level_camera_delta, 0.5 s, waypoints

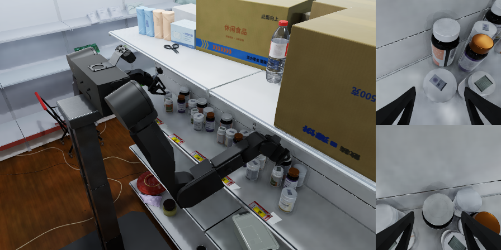R 379 739 880, 72 59 35, 44 0 -90, 65. L -140 769 1482, 80 60 8, 10 -1 -99, 67. Camera 870, 0 56 83, 100 0 0

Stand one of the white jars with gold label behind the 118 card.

R520527508500500502501 L520531503500500500501
